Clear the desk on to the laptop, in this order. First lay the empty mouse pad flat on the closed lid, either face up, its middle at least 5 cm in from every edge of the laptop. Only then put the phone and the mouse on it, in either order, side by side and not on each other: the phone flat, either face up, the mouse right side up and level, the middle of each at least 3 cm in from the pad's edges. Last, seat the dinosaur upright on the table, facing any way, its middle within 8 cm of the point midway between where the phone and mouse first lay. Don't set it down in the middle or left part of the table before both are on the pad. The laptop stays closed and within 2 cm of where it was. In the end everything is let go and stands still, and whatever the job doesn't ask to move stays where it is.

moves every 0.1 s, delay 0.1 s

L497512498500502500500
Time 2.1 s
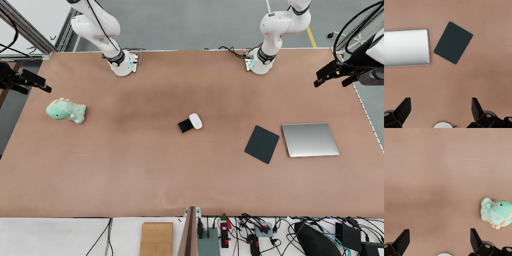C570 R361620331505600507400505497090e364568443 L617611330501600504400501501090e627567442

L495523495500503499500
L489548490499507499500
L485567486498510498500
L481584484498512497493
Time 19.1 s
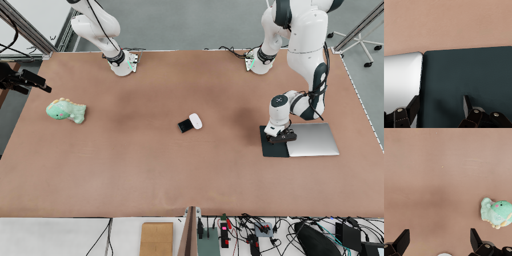C570 R361620331505600507400505497090e364568443 L637730309540584464409541495069e603590407

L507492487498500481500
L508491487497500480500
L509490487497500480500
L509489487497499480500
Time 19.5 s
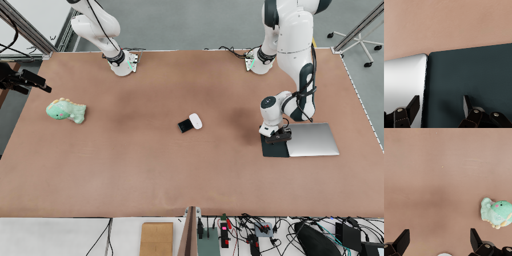C570 R361620331505600507400505497090e364568443 L637728310553577464416554494069e595593409

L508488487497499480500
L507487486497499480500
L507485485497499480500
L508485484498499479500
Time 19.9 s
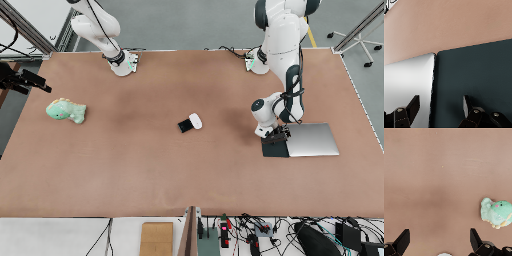C570 R361620331505600507400505497090e364568443 L639727311565568466426567492069e589596410

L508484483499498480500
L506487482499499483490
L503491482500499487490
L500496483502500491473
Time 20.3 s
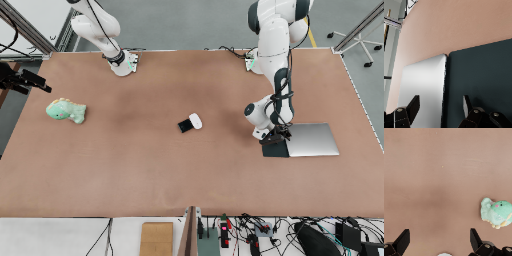C570 R361620331505600507400505497090e364568443 L642724310576557467438578492060e584600410

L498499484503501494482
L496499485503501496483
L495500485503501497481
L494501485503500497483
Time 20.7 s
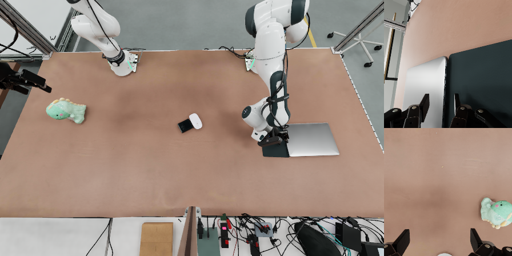C570 R361620331505600507400505497090e364568443 L641725309577555468441580494042e583602409

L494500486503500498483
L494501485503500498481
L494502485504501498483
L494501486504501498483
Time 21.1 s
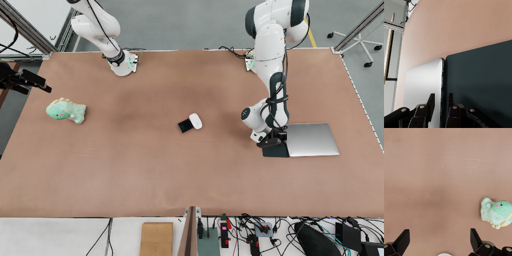C570 R361620331505600507400505497090e364568443 L640726308577555469441581496011e583603408

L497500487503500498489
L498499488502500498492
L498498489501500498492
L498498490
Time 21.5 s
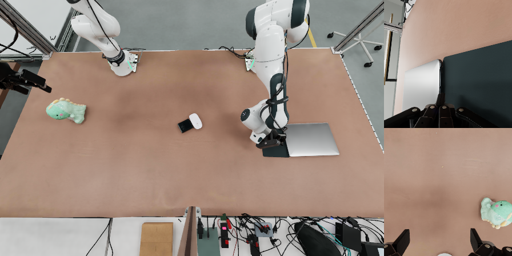C570 R361620331505600507400505497090e364568443 L640727307577555469441581498000e584604407

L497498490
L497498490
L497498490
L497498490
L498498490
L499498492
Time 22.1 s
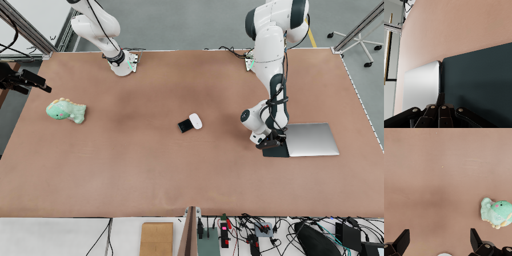C570 R361620331505600507400505497090e364568443 L639727305578555470442581499000e583605407

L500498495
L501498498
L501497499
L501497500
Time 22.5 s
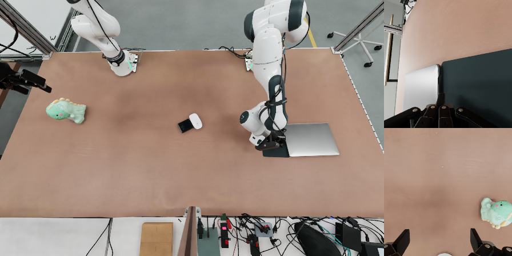C570 R361620331505600507400505497090e364568443 L639727304578555470442582499000e582606406

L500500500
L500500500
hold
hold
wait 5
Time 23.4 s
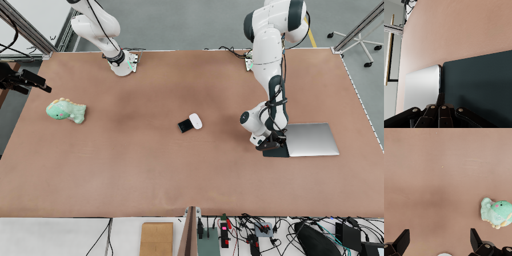C570 R361620331505600507400505497090e364568443 L640727304578554470443582499000e582606406

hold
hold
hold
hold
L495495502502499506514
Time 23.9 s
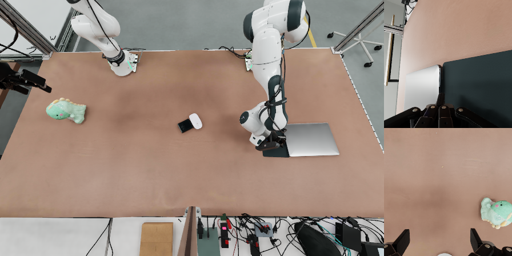C570 R361620331505600507400505497090e364568443 L639727304578554470443582499000e582606406

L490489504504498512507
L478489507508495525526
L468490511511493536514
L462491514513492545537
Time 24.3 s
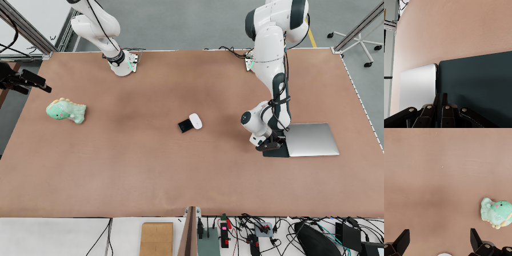C570 R361620331505600507400505497090e364568443 L635727305571566477432573500020e588601406

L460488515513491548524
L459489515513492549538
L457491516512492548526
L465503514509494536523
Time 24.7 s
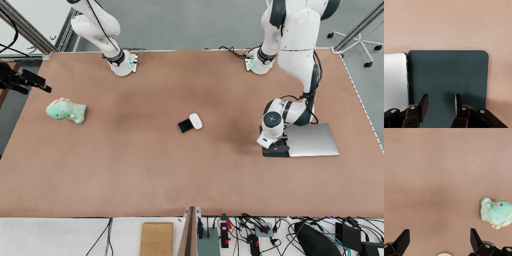C570 R361620331505600507400505497090e364568443 L623727308532595495405532499056e606592404

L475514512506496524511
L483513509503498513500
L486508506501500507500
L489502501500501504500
